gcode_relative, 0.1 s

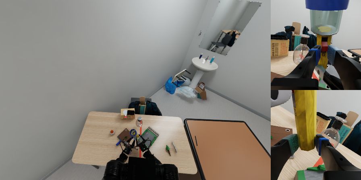R 328 15 115, 87 49 2, 45 -82 35, 30. L 294 52 171, 85 -48 22, -52 -83 20, 13. Camera -75 47 1195, 70 1 -72, 4 -100 2

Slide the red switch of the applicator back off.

T1 G91 G1 X0.0 Y0.0 Z0.0 A0.0 B0.0 C0.0 S0.0
T2 G91 G1 X0.0 Y0.0 Z0.0 A0.0 B0.0 C0.0 S0.0
